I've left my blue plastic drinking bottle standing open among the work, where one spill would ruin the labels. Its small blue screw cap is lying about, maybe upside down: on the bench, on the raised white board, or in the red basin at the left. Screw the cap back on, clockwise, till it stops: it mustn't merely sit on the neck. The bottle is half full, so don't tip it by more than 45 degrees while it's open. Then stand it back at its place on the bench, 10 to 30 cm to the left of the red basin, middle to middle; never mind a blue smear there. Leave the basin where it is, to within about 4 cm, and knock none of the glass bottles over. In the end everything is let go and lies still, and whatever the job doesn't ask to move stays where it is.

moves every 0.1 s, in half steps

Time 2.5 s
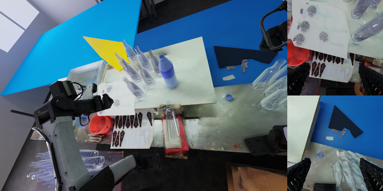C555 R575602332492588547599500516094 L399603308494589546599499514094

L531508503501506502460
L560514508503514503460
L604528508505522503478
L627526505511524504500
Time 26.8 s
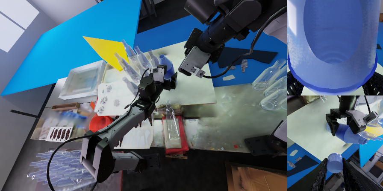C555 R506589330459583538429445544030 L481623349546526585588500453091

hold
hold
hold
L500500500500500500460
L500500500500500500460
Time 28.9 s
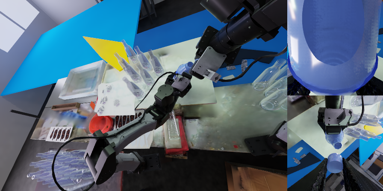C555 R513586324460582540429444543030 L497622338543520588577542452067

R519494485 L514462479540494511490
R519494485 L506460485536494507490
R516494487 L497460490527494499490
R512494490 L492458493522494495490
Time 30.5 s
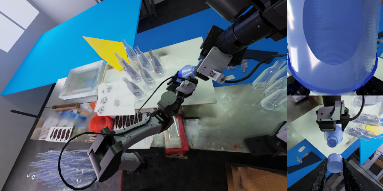C555 R515585321461583540428445543030 L499618336540505591575556464067

L500494497
hold
L502504499
L500506500
L501506502
L500506500
L500506500
L500506500
L500506500
L500506500
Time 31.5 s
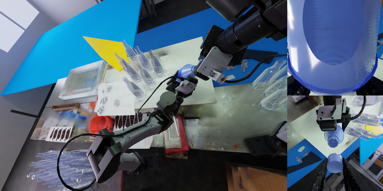C555 R515585321461583540428445543030 L499617335540505591575555464067

L500504500
hold
hold
hold
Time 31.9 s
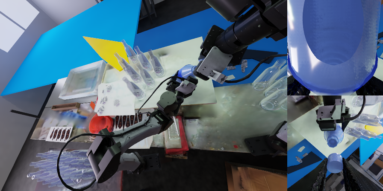C555 R515585321461583540428445543030 L499618335540505591575556464067

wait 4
R492512493
R486524489
R479536486
R480530488
R485516491506506508500
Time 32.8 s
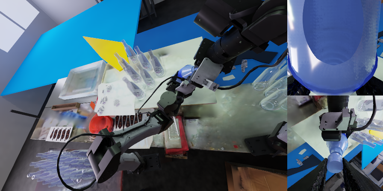C555 R511592320463586536425450543030 L499618335540506592574556464067

R493502498508508509500 L501496502
R497502503506508508500 L503494500
R499502506503506507500 L503494500
R498502504503506507500 L503494500
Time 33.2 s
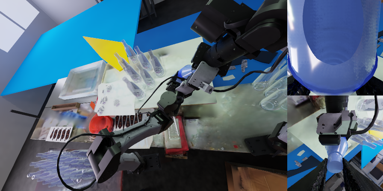C555 R509595320462585538426448542030 L499619335540507592574556464067

R498502504503506507500 L503494500
R498504504502506506500 L503494500
R497508505502504506500 L503494500
R496512508501504504500 L503494500
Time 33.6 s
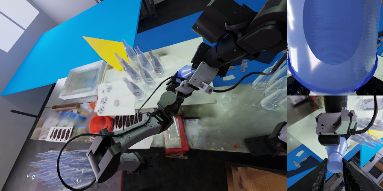C555 R509595321462584539426447542030 L499619336539507592574556464067

R496512508501504504500 L504494499
R495512507495518509500 L504492499
R497512505487530516500 L506492498
R497510505473560530500 L506492498
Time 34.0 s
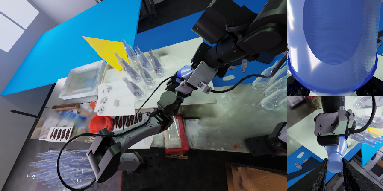C555 R509595321461583540432445548030 L498619336538507592574557465067

R498510504462584542500 L506492498
R498510504451602550500 L506492498
R500510503446610554500 L506492498
R501510502443614557500 L506494498
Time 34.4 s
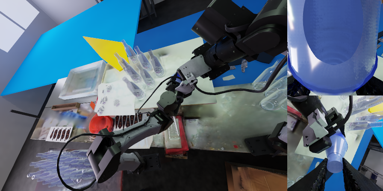C555 R509595321460583540473448581030 L499618336539506592575556464067

R501510502443616557500 L504496499
R501510502441618558500 L500500500
R501512502441620558500
R503512500441620558500
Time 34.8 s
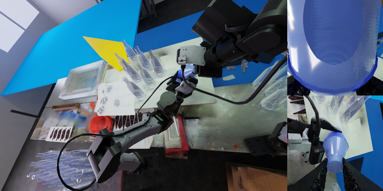C555 R509596321460582541533472590030 L499618335540506591575556464067

R503512500441618558500
R503512500439618558500
R502512499440618559500
R500512497438618560500
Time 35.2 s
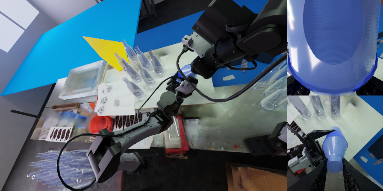C555 R510596321461582541578505563030 L499618335541506591574556463067

R500514497438620560500
R500500500500500500500
R500500500500500500500 L491496505502494499490
R497500500505492496500 L489494506500492497490
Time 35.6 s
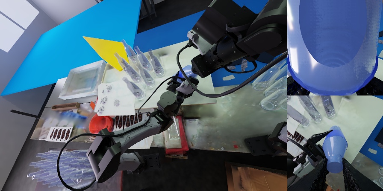C555 R511596321462583541586516548030 L500618335542506590573556462067

L493498503
L495500504
L495500504
R502504499499500498518 L495500504
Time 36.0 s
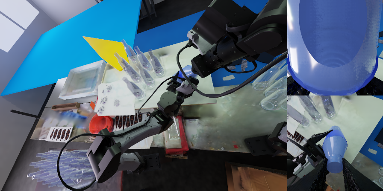C555 R510596321462583541586516548033 L500618335541506591574556463067

R502504499499500498518 L495500504
R502504499499500498513 L497500503
L501508502
L503510500497502505490
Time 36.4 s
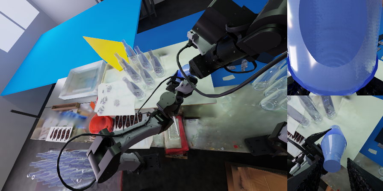C555 R510596321462583541586516548048 L499617335540504592576554465067

L503510500497502505490
R508490491 L503510500497502505490
R516476485 L503510500497502505490
R538468464 L503508500498502504490
R558464445 L503506500
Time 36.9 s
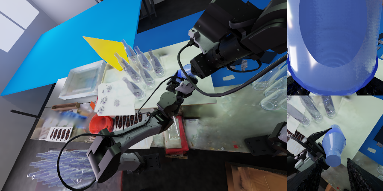C555 R512594319462584540586516549048 L499618335539505592576555465067

R577476430 L485488497497500500490
R588480421 L468472495493498498490
R578490431 L422448483487494490490
R561498448 L382428475484488480490
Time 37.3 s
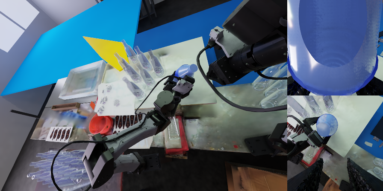C555 R523591308461583541585516550048 L493613334538508592577553464067

R536504471 L353426465480484475490
R521506485 L348456456474484475490
R514502491 L357500448465486482490
R512498493 L367532448457488486490
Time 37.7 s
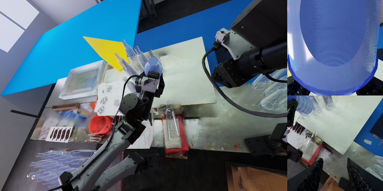C555 R525592307462583540585515550048 L467591328527502596590536474067

R512498493 L372546447453486484490
R513498494 L372542447455484480490
R512498493 L369530449460478473490
R511498494 L367514451465474469490
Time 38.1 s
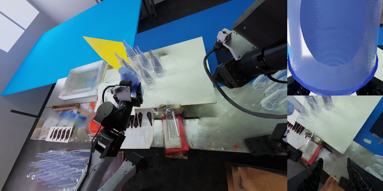C555 R526592306462583540586516549048 L441591321512515598596522484067

R506498498 L367504454474470465490
L368502458477468462490
L371516465482462468490
L373526474486460473490
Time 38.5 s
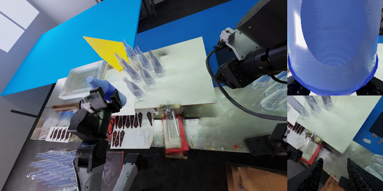C555 R526591306462583541586516548048 L415589314488521597599506511067

L377536484490458482490
L369536491493456488490
L364540497497454493490
L357550505498454494490
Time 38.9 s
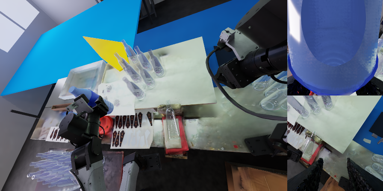C555 R526592306462583541586516548048 L391591308461525589592502540067

L354556510499456496490
L351562513500460497490
L348562510503462497490
L349558504506464501490
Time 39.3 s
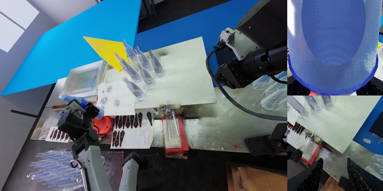C555 R526592306462583541586516548048 L365602307440531574578501563067

L349548501509468505490
L348546500511470507490
L348552497509472505490
L350556496508474507490
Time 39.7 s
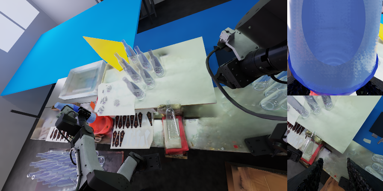C555 R526592306462583541586516548048 L343609305427531561565501576067

L353556496508478507490
L351548497509480511490
L348536503511482514490
L345522510512484518490
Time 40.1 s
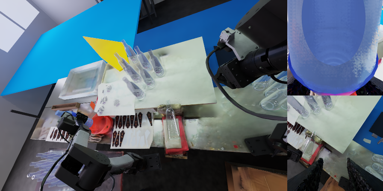C555 R526592306462583541586516548048 L318627303420536548552501585067

L348520523514488520490
L353528532512492518490
L368542543510496515490
L381562547506498511490
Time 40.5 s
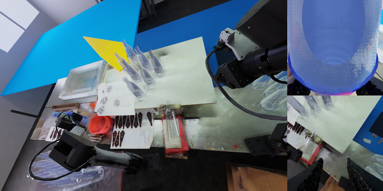C555 R526592306462583541586516548048 L295635308416531545547500588067

L421568536505500509490
L454566522505502509490
L479546506505502509490
L487526503506502511490
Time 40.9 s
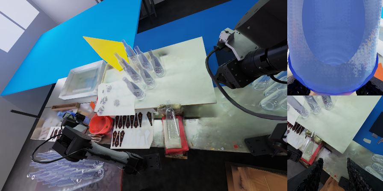C555 R526592306462583540586516548048 L288646312416532545547500588067

L490514500506502511490
L494514499505502509490
L496522498502502506490
L497528497
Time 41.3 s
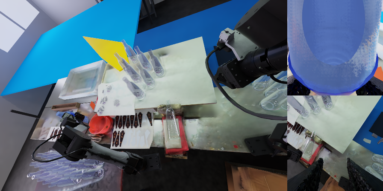C555 R526592306462583540586516548048 L287644312415527545547500588067

L499530496
L500532497
L499530496
L502530496
